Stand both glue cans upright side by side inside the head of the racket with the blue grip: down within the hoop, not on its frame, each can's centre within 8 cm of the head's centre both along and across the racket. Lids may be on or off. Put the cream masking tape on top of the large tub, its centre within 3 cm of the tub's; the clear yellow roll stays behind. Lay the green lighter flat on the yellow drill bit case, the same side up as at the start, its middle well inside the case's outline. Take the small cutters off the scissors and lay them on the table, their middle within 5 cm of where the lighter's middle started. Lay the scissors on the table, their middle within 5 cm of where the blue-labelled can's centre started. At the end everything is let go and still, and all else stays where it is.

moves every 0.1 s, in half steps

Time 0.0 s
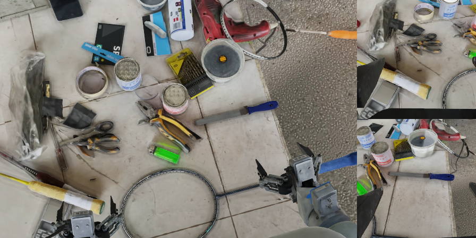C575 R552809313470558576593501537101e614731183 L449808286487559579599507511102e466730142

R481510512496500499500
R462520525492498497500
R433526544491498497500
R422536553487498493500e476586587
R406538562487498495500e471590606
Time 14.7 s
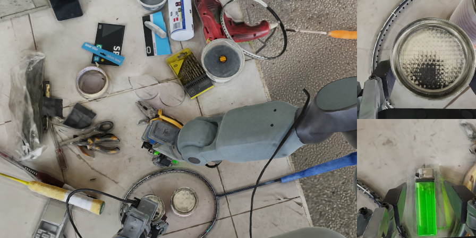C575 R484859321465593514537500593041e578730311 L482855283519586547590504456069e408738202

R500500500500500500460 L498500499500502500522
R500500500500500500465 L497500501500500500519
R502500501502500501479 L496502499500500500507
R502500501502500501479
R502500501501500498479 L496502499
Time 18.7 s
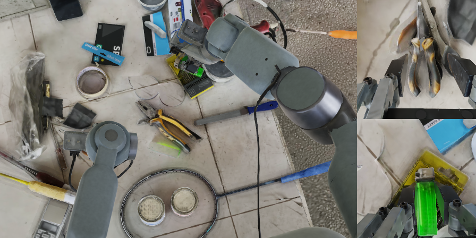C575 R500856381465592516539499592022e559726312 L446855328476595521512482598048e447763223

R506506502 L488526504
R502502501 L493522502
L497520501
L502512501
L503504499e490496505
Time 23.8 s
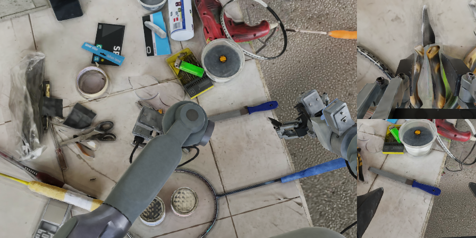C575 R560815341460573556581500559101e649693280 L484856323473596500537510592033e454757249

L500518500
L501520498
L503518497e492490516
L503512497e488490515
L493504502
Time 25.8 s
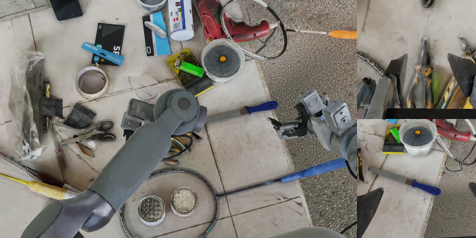C575 R560815341460573556581500559101e649693280 L475847328469595499522508597050e446751256

L414476557507468509500e485470537
L420500542505472510500
L432516531504476508500
L461528514502482505500
L475534504503484503500
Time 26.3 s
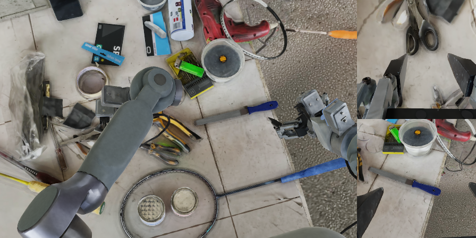C575 R560815341460573556581500559101e649693280 L458848338463593497501503600050e446747262

L491524497499492502500
L499510491
L504502495
L506500500
L506500500
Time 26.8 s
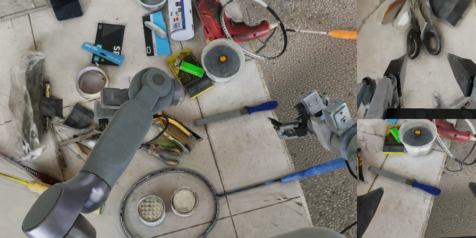C575 R560815341460573556581500559101e649693280 L457850337463593496498504600050e448747262

L504500499
hold
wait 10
L494514500501502498523
L485526499500504500523
L477534492499502502515
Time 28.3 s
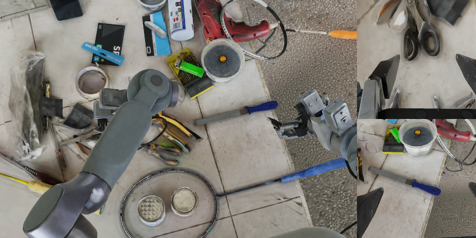C575 R560815341460573556581500559101e649693280 L456853338463593497501503600071e448748262

L477536492
L483532494
L485528495
L489524496
L489520494
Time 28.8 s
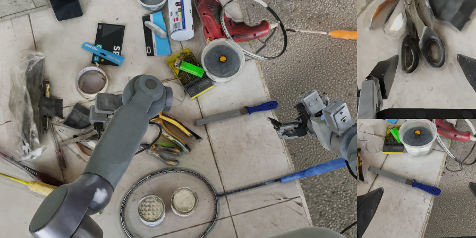C575 R560815341460573556581500559101e649693280 L453860337463593497501503600072e451748262

L493512495
L497504497
Le491496501
hold
L491498501
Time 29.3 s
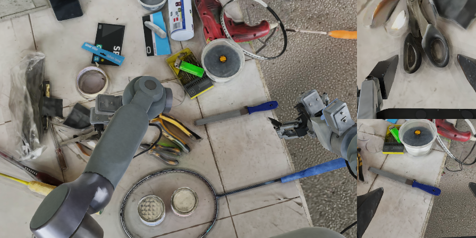C575 R560815341460573556581500559101e649693280 L453861336463593497501504600072e451748262

L493500502
L496500501
L496500501
L496500501
L496500501
L496500501
L496500501
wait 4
L498500499500502500460
L498500499500502500460
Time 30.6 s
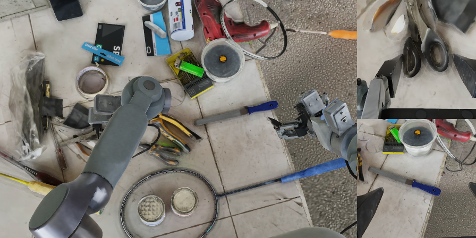C575 R560815341460573556581500559101e649693280 L452861337463593497501504600058e450748262

L502500501500500500460
L506500500501500498460
L506500500501500498460
L504500501500502500460
L504474501500504500490
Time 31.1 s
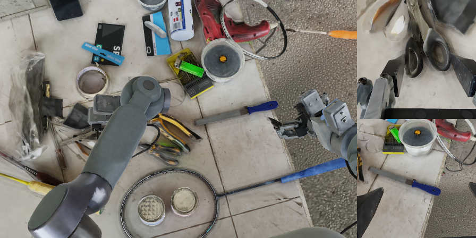C575 R560815341460573556581500559101e649693280 L452860336463593497501504600055e449748262

L506446502500506500490
L515438522503532499490
L529444538503556499490
L535456540501564498490
L537462545501564498490
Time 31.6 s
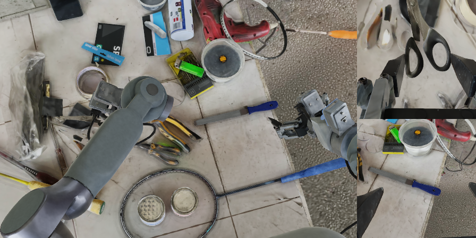C575 R560815341460573556581500559101e649693280 L456848342465593510539504592055e438745260

L533468550503562499490
L535472551502562501490
L533476550500562500490
L535480551500562500490
L531490551502562501490
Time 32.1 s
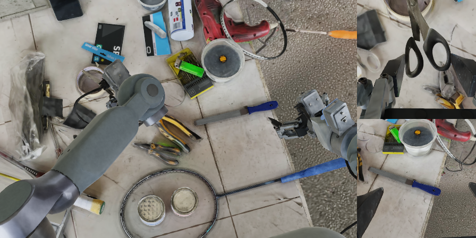C575 R560815341460573556581500559101e649693280 L464842354477593529583503556055e432739263

L532500547502562501490
L520522539499560502490
L512538532499560502490
L503552516499558504490
L498556506499558504490
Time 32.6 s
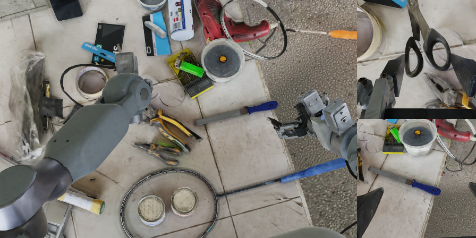C575 R560815341460573556581500559101e649693280 L470850362497593538600502502055e431733268

L494550500499536504490
L488542498499514504490
L500522500
L499510496
hold
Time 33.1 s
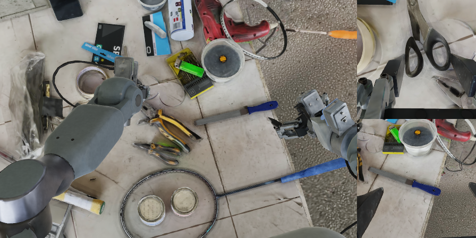C575 R560815341460573556581500559101e649693280 L468857363500593537599504490055e433733270

L503502499
L503502499
L503502499
L505502498
L505502498
L503502497
L503502497
L503502497
L503502497
L503502499
L504500499
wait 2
L503508499
L503516499
L499520497
L496518501
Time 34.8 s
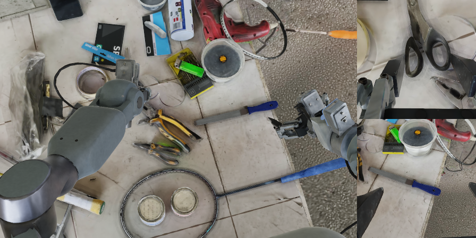C575 R560815341460573556581500559101e649693280 L469860362500593537599504490055e435734271

L496510501
L496504501
L498502499
hold
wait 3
L500500500500500500540
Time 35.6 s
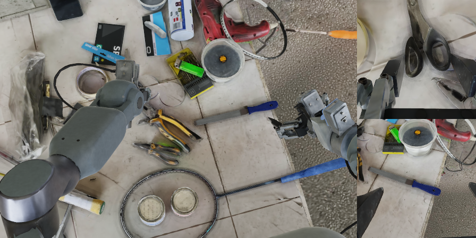C575 R560815341460573556581500559101e649693280 L469861362500593537599504490057e436734271

L497498501500500500540
L497498501500500500540
L498498499500500500523
L498472499500500500509
L497448501
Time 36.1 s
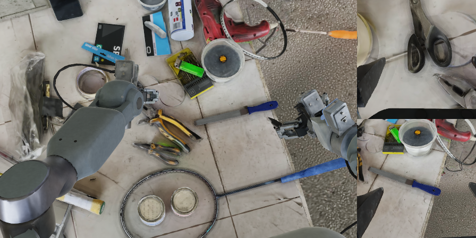C575 R560815341460573556581500559101e649693280 L468858361499593537599505490101e432733269

L482422498514500496500
L464410487527502495500
L430436463533504497500e386468415
L427458455536504496500
L422492449531504496500
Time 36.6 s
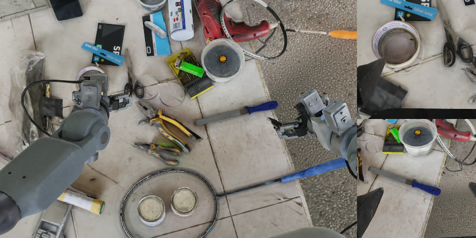C575 R560815341460573556581500559101e649693280 L451842358501579561599505491101e410726253

L423504460527504495500
L444522491522502497500
L458536517520500498500e521538484
L484534528515500499500e532544499
L482532526511496500500
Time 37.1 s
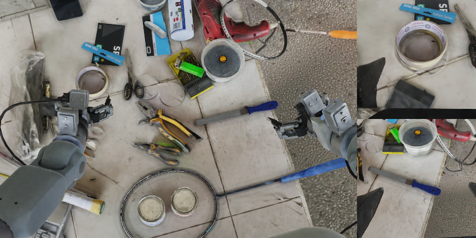C575 R560815341460573556581500559101e649693280 L441848359505566575599504490101e409731245

L492516516506498500500
L492506504
L493500502
L496500501
L496498501
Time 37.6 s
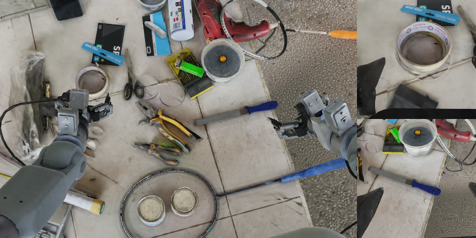C575 R560815341460573556581500559101e649693280 L441849360504565576599505490101e412734246

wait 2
L499510515
L499520527
L500526536
L494528536
L491526531
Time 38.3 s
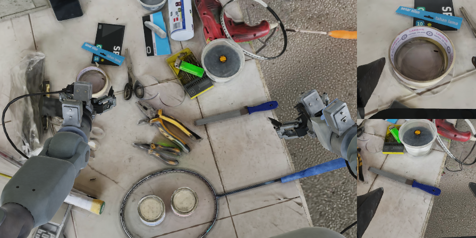C575 R560815341460573556581500559101e649693280 L442854368505565576599504490101e419737252

L491524526
L491520520
L492514516
L491508507
L493502502
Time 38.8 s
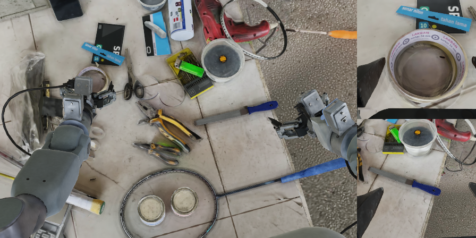C575 R560815341460573556581500559101e649693280 L441858372504565576599505490101e425740255

hold
hold
hold
L500500500500500500460
L500502500500500500460
L500502500500500500460
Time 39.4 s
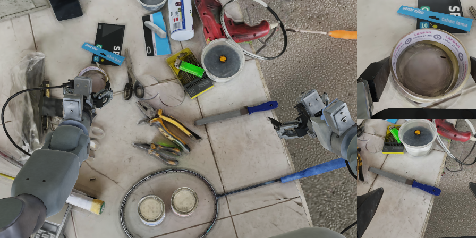C575 R560815341460573556581500559101e649693280 L441858372504565576599505490084e425740255

L500502500500500500460
L500500500500500500460
L500500500500500500460
L503474499
L504448499
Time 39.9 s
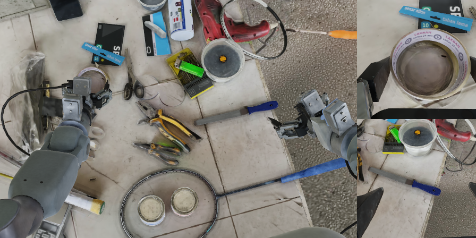C575 R560815341460573556581500559101e649693280 L440855371503565576599505491084e423739255

L545432510501508498490
L592430516501516498490
L626446517501520498490
L630462516501518498490e517506512
L635476514501518498490e531518513
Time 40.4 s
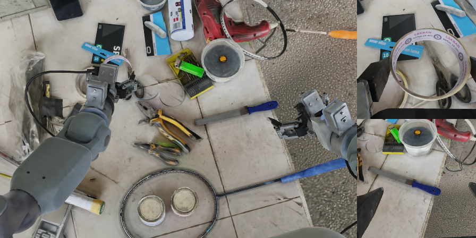C575 R560815341460573556581500559101e649693280 L463843374513565575598506479084e420734256

L635478514501518496490
L629482512501518498490
L626480515500518500490
L628480516500518500490
L626480517502516501490e555516526
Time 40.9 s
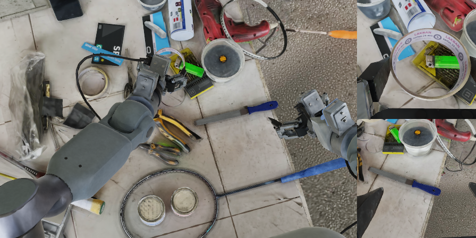C575 R560815341460573556581500559101e649693280 L497838377526564572593504463084e431737264

L615484515501516503490e558518523
L612486514498514499490
L597490513500512500490
L586494515502512501490
L567510509499510502490
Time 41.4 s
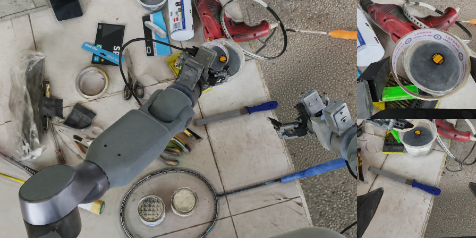C575 R560815341460573556581500559101e649693280 L524836380535564569588504452084e445740270

L554518510499508502490
L525528507e544514503
L502534505e534516495
L491528501
L496510501
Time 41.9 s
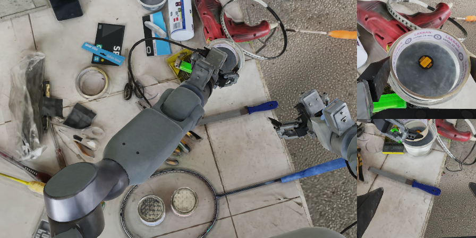C575 R560815341460573556581500559101e649693280 L528841381536565567586505450084e454742271

hold
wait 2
L502508501
L502516501
L498520499
L496520499
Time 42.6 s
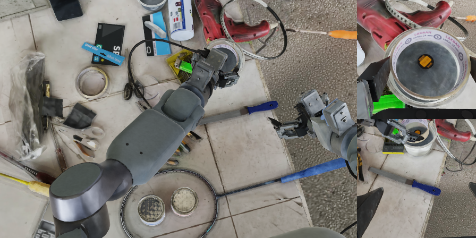C575 R560815341460573556581500559101e649693280 L529843381536564568586505450084e456742271

L498512499
L498506499
hold
hold
L498500499500502500518
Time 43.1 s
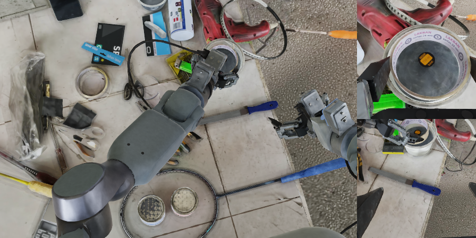C575 R560815341460573556581500559101e649693280 L529844381536564567586504450084e457743271

L498500499500502500518
L497500501499500502516
L497498501499500502506
L497470501
L498444499
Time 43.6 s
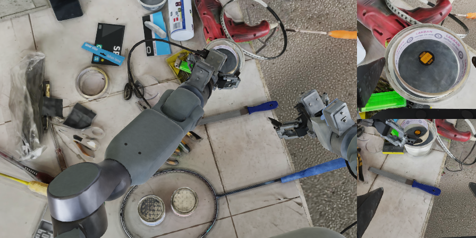C575 R560815341460573556581500559101e649693280 L528842381535566567586505450101e453742270

L479420480501496498500
L467410456501494498500
L449424429499494497500
L443436416499494497500
L431456406496494499500e406504412
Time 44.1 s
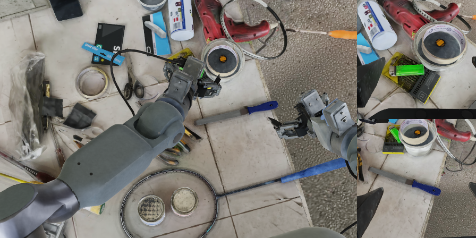C575 R560815341460573556581500559101e649693280 L511826367529567569590506456101e427738259

L430464403496494499500e415502404
L428464404497492497500
L425464406496492499500
L429466411498492499500
L436468416498492499500e443474414
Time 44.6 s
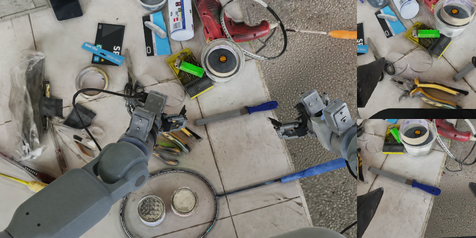C575 R560815341460573556581500559101e649693280 L489818344523569569593505464101e408734237

L447474428496494499500e457478423
L454476439498496499500
L463480455500496500500
L470486464
L488490481
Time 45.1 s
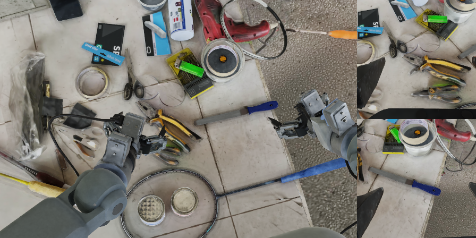C575 R560815341460573556581500559101e649693280 L478814332520569569594505468101e400728224

L498496493
L504498499
hold
hold
hold
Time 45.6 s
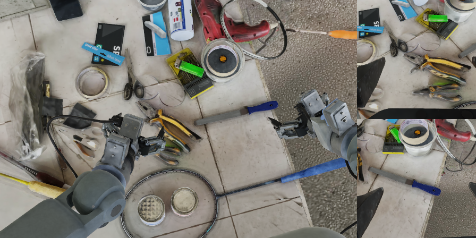C575 R560815341460573556581500559101e649693280 L478814331520569569594505468101e399727223

hold
hold
hold
hold
hold
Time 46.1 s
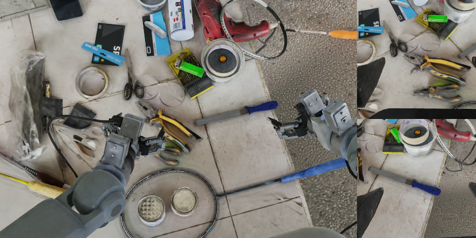C575 R560815341460573556581500559101e649693280 L478814331520569569594505467101e399727223

hold
hold
hold
hold
hold
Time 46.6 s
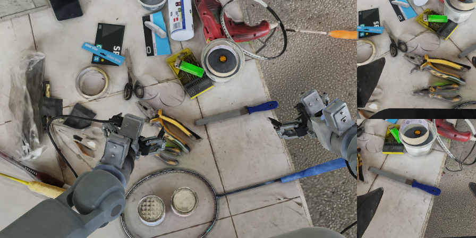C575 R560815341460573556581500559101e649693280 L478814331520569569594505467101e399727223

done
